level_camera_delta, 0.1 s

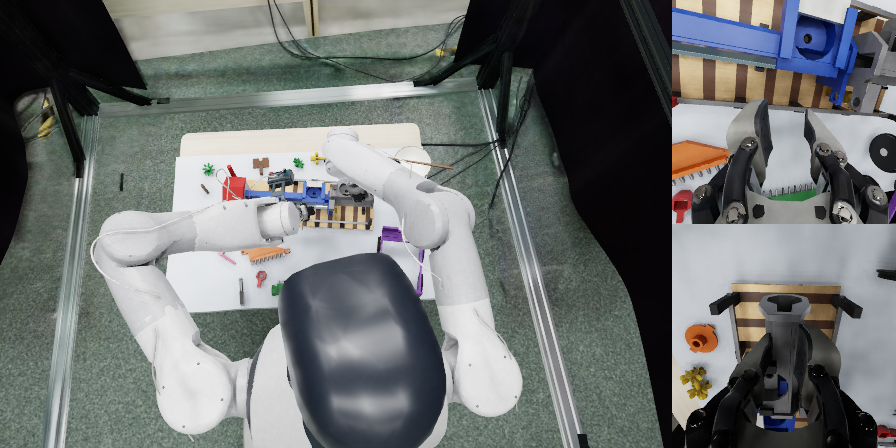R 83 1134 494, 29 96 -1, -3 0 -100, 19. L -88 1138 443, 21 87 45, 95 -28 11, 29. Camera 1235, 0 94 34, 100 0 0

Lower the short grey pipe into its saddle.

R500508499500500500481 L500500500500500500499
